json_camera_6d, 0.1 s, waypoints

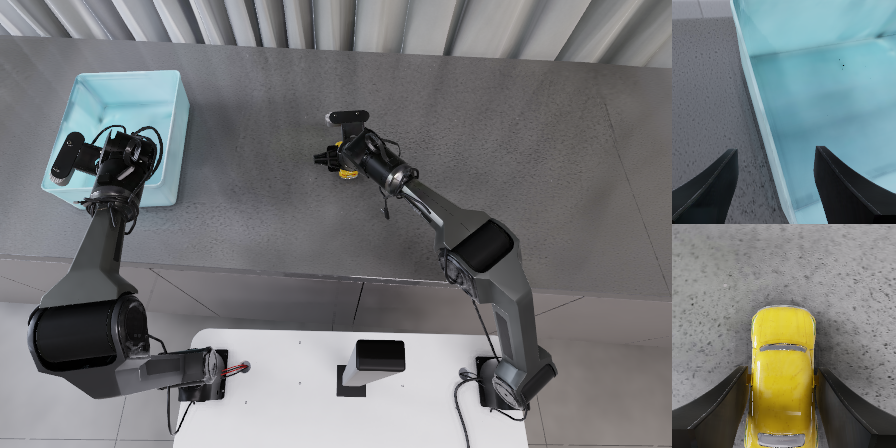R 26 -151 867, -11 -11 99, 99 -9 10, 46. L -419 -81 714, -55 9 83, 22 -94 25, 51. Camera 751, 0 -42 -91
{"right": {"position": [0.026, -0.151, 0.867], "rotation": [-0.074, -0.990, -0.118, 0.991, -0.086, 0.099], "gripper": 0.046}, "left": {"position": [-0.419, -0.081, 0.714], "rotation": [-0.803, -0.322, -0.502, 0.224, -0.943, 0.247], "gripper": 0.051}}

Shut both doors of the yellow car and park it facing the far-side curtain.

{"right": {"position": [0.029, -0.168, 0.871], "rotation": [-0.051, -0.981, -0.185, 0.997, -0.060, 0.042], "gripper": 0.041}, "left": {"position": [-0.455, -0.092, 0.700], "rotation": [-0.743, -0.253, -0.620, 0.115, -0.960, 0.254], "gripper": 0.050}}
